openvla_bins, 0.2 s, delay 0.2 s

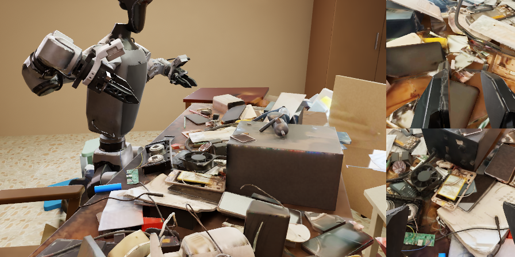R -137 -75 793, 78 45 42, 28 36 -89, 80. L -4 -171 1406, 74 52 -43, -63 28 -73, 28. Camera 443, 0 -95 -33

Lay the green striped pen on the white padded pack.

128 128 128 128 128 128 255 125 137 127 149 146 141 84
